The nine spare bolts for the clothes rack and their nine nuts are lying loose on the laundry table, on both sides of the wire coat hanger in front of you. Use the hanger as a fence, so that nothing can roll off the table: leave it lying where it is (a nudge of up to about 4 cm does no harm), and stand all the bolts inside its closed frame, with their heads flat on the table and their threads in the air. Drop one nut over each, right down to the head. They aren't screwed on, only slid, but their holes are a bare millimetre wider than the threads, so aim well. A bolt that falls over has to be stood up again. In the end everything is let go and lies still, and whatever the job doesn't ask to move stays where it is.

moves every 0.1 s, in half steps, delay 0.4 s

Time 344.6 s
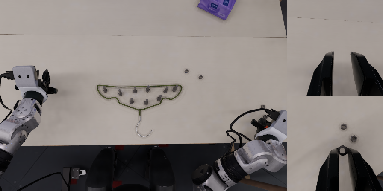C576 R601664271539567563586499448012e548648226 L427658305493548587600499509022e417621224

R486456541518484485490e514500488
R481454544518484485490e516498487
R473454545518482485490e516498487
R463456546516480487490e516498487
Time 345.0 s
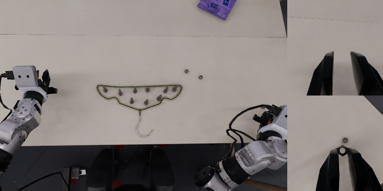C576 R601658275541560569588495453012e550648224 L427658305493548587600499509022e417621224

R457458545516478489490e518498487
R448460543516476489490e518496485
R440466540515476494490e518498483
R433468537513474494490e518496485
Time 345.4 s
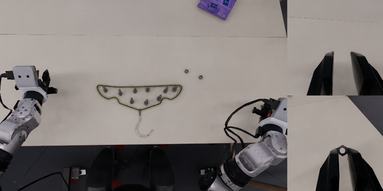C576 R599650282539549578591490460012e553648222 L427658305493548587600499509022e417621224

R424476532512474496490e518496485
R421484525508474499490e518496483
R414490520506472501490e518494483
R413496514503474504490e518494483
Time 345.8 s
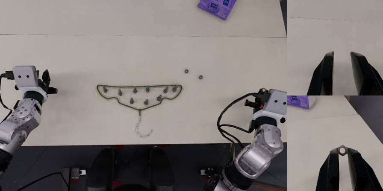C576 R590644290532540586595486472012e556647220 L427658305493548587600499509022e417621224

R412504504501474506490e518494483
R411510498497474507490e516494483
R413516490495476509490e516494483
R416520483491478509490e514494484
